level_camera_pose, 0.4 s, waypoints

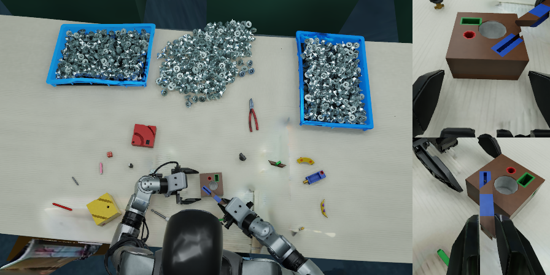R 60 1105 147, -66 51 55, 65 2 76, 13. L -21 1136 206, 91 42 7, 8 0 -100, 82. Camera 1158, 1 95 31, 100 -1 0
R515776287434551555565502576013 L495784301591542507508500400082

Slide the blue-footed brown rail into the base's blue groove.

R515776287434551555565502576000 L499785302591541507507501400082
